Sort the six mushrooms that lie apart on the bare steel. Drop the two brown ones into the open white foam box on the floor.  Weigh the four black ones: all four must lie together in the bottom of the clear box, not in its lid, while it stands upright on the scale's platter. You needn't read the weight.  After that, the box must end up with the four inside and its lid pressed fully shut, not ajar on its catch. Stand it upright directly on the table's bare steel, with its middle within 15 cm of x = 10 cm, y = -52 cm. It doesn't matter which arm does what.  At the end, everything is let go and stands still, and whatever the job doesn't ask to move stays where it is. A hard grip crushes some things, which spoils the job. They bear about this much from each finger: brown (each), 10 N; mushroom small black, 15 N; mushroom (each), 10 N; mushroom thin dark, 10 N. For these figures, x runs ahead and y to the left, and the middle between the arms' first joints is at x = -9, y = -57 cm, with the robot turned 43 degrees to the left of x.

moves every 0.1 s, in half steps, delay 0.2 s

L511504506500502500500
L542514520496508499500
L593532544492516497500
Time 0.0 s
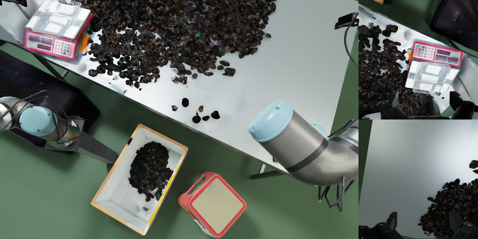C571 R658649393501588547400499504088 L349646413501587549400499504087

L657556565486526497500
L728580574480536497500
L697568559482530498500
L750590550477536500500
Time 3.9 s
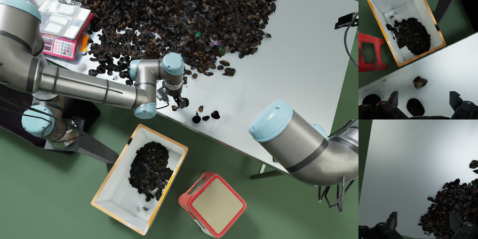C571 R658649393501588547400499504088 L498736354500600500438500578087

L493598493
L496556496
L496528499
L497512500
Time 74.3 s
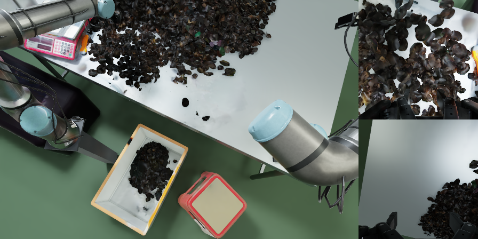C571 R658649393501588547400499504088 L421715450500600500402500518049

L709546391500490500500
L734552359500490500500
L670540391500492500500
L692546356500490500500
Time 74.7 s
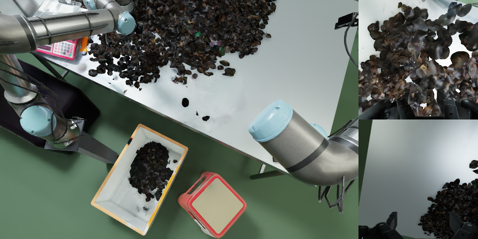C571 R658649393501588547400499504088 L449721438500600500401500514049

L709552322500490500500
L669544350500492500500
L679550320500490500500
L675552299500490500500
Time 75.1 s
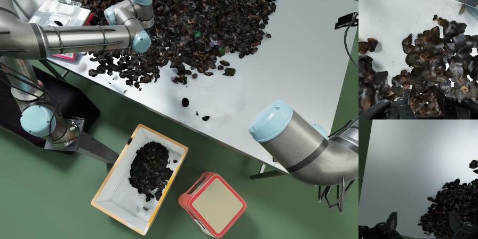C571 R658649393501588547400499504088 L472726420500600500401500510049

L637542337500492500500
L637544317500492500500
L627546307500490500500
L623548294499490501500
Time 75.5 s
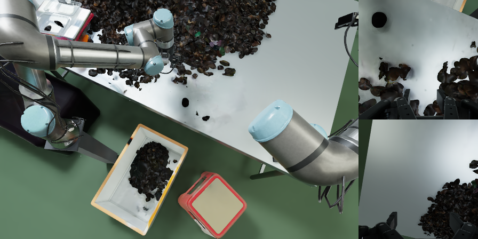C571 R658649393501588547400499504088 L491731399500600500400500506049

L612546294499490501500
L593542312499492501500
L572534341500494500500
L550526382
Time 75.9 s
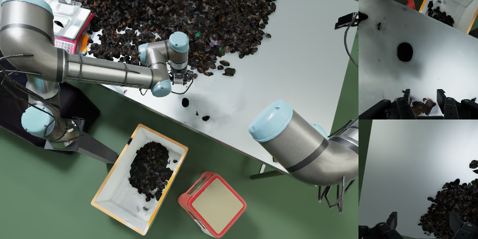C571 R658649393501588547400499504088 L507737373500600500400500502049

L529518424
L516512456
L506510477
L502508490
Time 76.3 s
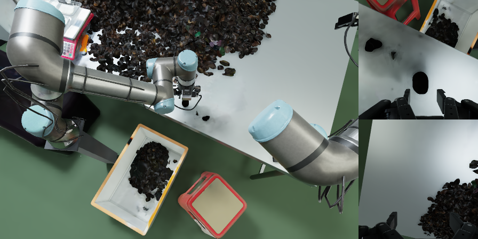C571 R658649393501588547400499504088 L512739362500600500400500501049

L499506496
L499506499
L497506500
L497504500
